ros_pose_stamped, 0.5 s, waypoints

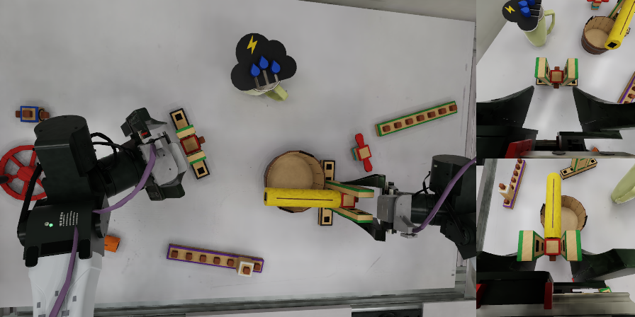R 338 -128 104, -2 87 -50, 100 1 -1, 63. L 436 234 136, 38 -78 -50, -90 -43 -2, 85. Camera 449 208 702, -5 -17 -98, 4 -99 16
right_pose: {position: {x: 0.3382, y: -0.1280, z: 0.1043}, orientation: {x: -0.612, y: -0.614, z: -0.347, w: 0.359}}
right_gripper: {position: 0.0632}
left_pose: {position: {x: 0.4361, y: 0.2337, z: 0.1355}, orientation: {x: 0.730, y: -0.467, z: 0.427, w: 0.258}}
left_gripper: {position: 0.0853}

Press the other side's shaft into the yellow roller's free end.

right_pose: {position: {x: 0.3359, y: -0.1296, z: 0.0977}, orientation: {x: -0.616, y: -0.615, z: -0.340, w: 0.356}}
right_gripper: {position: 0.0514}
left_pose: {position: {x: 0.4316, y: 0.2308, z: 0.1316}, orientation: {x: 0.731, y: -0.466, z: 0.420, w: 0.268}}
left_gripper: {position: 0.0868}
